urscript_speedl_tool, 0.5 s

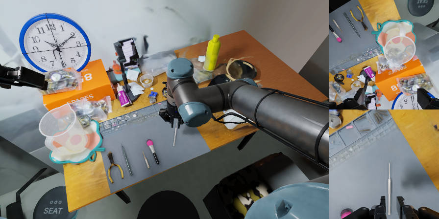R 38 670 396, 0 100 -1, 99 0 -14, 22. L -342 340 316, 2 88 47, -100 0 6, 88. Camera 752, -1 82 58, 100 1 0

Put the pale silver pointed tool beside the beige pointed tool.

speedl(in_tool([-0.001, 0.000, 0.090, 0.00, 0.00, 0.00]), a=5) # right
rq_move(190) # right
speedl(in_tool([0.000, 0.000, 0.000, 0.00, 0.00, 0.00]), a=5) # left
rq_move(0) # left
